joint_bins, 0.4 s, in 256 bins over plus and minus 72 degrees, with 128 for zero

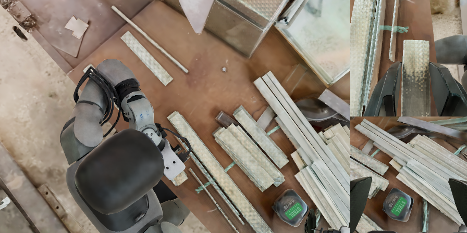R joints -38 -81 -19 24 21 48 85, 310 -338 220, 67 43 -60, 51 -86 -4, 82. L joints -66 44 -50 -49 -96 70 24, 121 -38 68, -1 -67 -74, -100 2 0, 29. Camera 103 -61 1090, 11 13 -99, 77 -64 0

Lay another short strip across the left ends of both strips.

128 128 128 128 128 128 128 255 150 159 156 130 138 111 113 58
